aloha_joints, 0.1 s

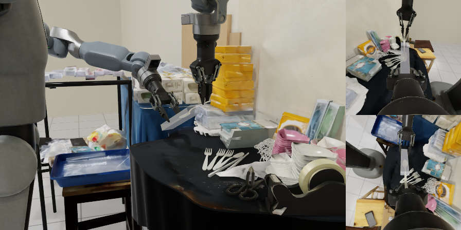R joints 56 62 -92 85 42 -30 -62, 528 -89 201, 5 10 -99, 97 22 7, 12. L joints 3 -33 42 -91 -46 13 47, 496 72 112, 14 -81 -57, -98 -17 0, 46. Camera 118 -893 379, 35 91 -24, 93 -36 0
[0.058, -0.576, 0.741, -1.581, -0.809, 0.226, 0.823, 0.45, 0.985, 1.086, -1.612, 1.491, 0.736, -0.523, -1.074, 0.12]

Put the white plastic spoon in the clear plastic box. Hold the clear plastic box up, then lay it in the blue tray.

[0.058, -0.576, 0.741, -1.581, -0.809, 0.226, 0.823, 0.35, 0.979, 1.099, -1.612, 1.495, 0.743, -0.534, -1.061, 0.00]
